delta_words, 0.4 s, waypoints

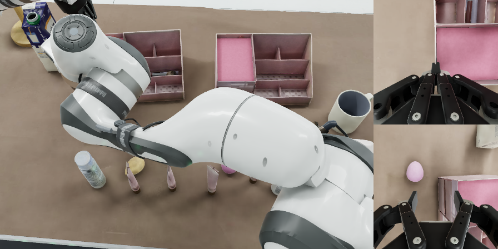R -274 736 526, -24 92 31, -1 -32 95, 62. L -281 749 737, 26 97 1, 3 0 -100, 3. Camera 863, -3 86 50, 100 4 0

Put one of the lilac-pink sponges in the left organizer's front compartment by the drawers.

R left 31 down 33 near 13 tipaway 1 ccw 1 tipleft 1 close 1 L right 0 tipaway 0 close 3
